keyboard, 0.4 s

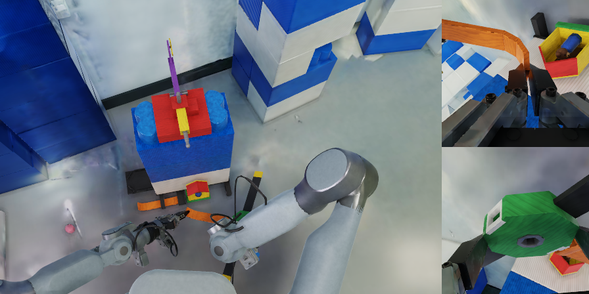R 97 1273 274, 19 91 36, -80 36 -48, 82. L -92 1360 334, 67 53 52, -70 68 22, 5. Camera 1570, 2 92 40, 100 -2 0

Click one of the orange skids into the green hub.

R> x12 L> d12 r7 s4 x5
